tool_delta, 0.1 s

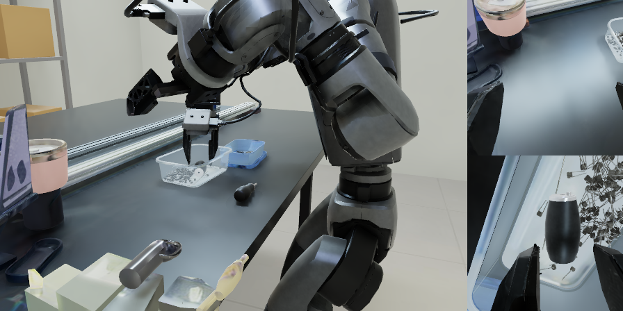R -70 239 778, -4 99 -11, -100 -4 3, 39. L -84 73 467, -59 56 58, 68 -4 73, 80. Camera 269, 0 28 96, 100 0 0

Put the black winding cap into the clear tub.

R513504453498503498501 L500500500
